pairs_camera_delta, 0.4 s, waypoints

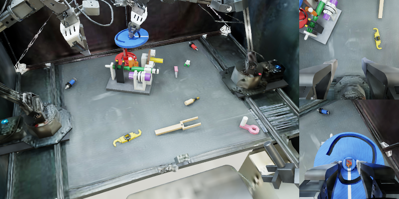R -82 -301 1120, -42 57 71, 18 -71 68, 27. L -218 -174 849, 37 54 76, 29 71 -64, 39. Camera 864, 0 -67 -74

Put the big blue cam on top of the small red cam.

R: position x=-38 y=+3 z=+42 rotation rx=+1.6 ry=-4.9 rz=+3.0 grip=-27 | L: position x=+0 y=+0 z=+0 rotation rx=+0.0 ry=-0.1 rz=+0.0
